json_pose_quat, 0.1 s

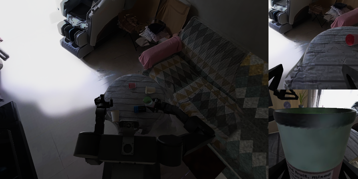R 414 -133 143, 37 89 -25, 93 -36 11, 69. L 437 238 168, 92 1 -39, 0 -100 -2, 99. Camera -105 -36 1234, 51 3 -86, 4 -100 0
{"right": {"position": [0.414, -0.133, 0.143], "rotation": [0.309, -0.633, -0.475, -0.528], "gripper": 0.069}, "left": {"position": [0.437, 0.238, 0.168], "rotation": [0.011, -0.833, 0.004, -0.553], "gripper": 0.099}}

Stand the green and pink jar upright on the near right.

{"right": {"position": [0.416, -0.163, 0.109], "rotation": [0.340, -0.624, -0.414, -0.568], "gripper": 0.066}}
